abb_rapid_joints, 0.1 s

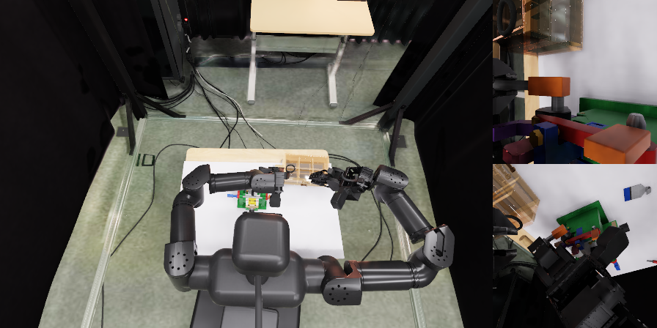R joints -128 -86 135 -108 -1 -43 34, 403 -241 277, 31 71 -64, 34 55 77, 13. L joints -73 11 -93 -90 -52 -6 -80, 501 -88 128, 58 -1 -81, 3 100 1, 10. Camera -88 36 1337, 46 1 -89, 3 -100 1
T_ROB_R: MoveAbsJ [-127.8,-86.1,135.0,-108.2,-0.7,-42.6,34.0], vmax, fine, tool0;
T_ROB_R: g_MoveTo 13.3;
T_ROB_L: MoveAbsJ [-73.2,10.6,-93.2,-90.2,-52.3,-5.6,-79.9], vmax, fine, tool0;
T_ROB_L: g_MoveTo 9.7;

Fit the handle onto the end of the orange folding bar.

T_ROB_R: g_MoveTo 12.7;
T_ROB_L: MoveAbsJ [-73.1,10.7,-93.3,-90.5,-52.1,-5.7,-80.0], vmax, fine, tool0;
T_ROB_L: g_MoveTo 0.0;
